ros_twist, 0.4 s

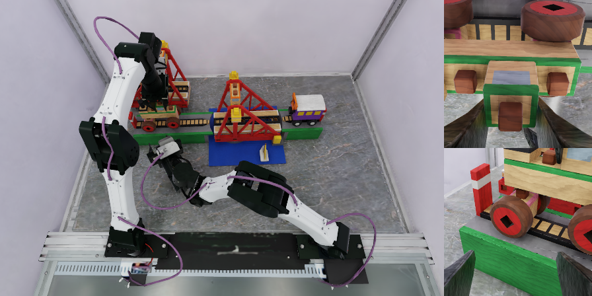R 319 249 135, 84 51 20, 52 -85 -4, 60. L 433 246 181, 26 2 -96, 6 -100 -1, 31. Camera -110 4 850, 49 3 -87, 1 -100 -3

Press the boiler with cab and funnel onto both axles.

right_twist: {linear: {x: 0.000, y: 0.000, z: 0.000}, angular: {x: 0.00, y: 0.00, z: 0.00}}
right_gripper: {position: 0.060}
left_twist: {linear: {x: -0.001, y: -0.004, z: -0.017}, angular: {x: 0.00, y: 0.00, z: 0.00}}
left_gripper: {position: 0.017}
